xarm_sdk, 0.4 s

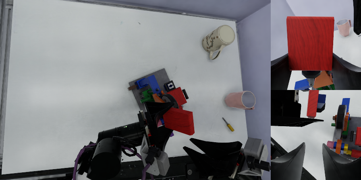R 194 -51 305, 68 65 -34, 58 -76 -31, 31. L 275 2 302, 24 -94 24, -84 -32 -43, 64. Camera 297 199 700, 12 -23 -97, -2 -97 23
right.set_servo_cartesian([193.7, -51.3, 304.6, -138.2, -62.7, -1.1])
right.set_gripper_position(317)
left.set_servo_cartesian([274.8, 1.7, 301.7, -60.6, -60.6, 168.0])
left.set_gripper_position(657)

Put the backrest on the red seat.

right.set_servo_cartesian([203.7, -43.5, 329.6, -110.9, -65.4, -34.2])
right.set_gripper_position(328)
left.set_servo_cartesian([274.9, 1.7, 301.7, -60.6, -60.6, 168.0])
left.set_gripper_position(239)
